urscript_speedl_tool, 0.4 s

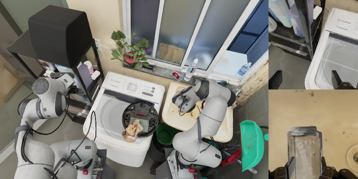R 481 1387 680, -1 97 22, 94 9 -33, 49. L -387 844 516, -1 88 47, 100 1 2, 88. Camera 1438, 0 85 53, 100 -1 0

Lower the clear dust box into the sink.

speedl(in_tool([-0.006, 0.002, 0.030, 0.01, -0.01, 0.01]), a=5) # right
rq_move(230) # right
speedl(in_tool([0.000, 0.000, 0.000, 0.00, 0.00, 0.00]), a=5) # left
rq_move(1) # left
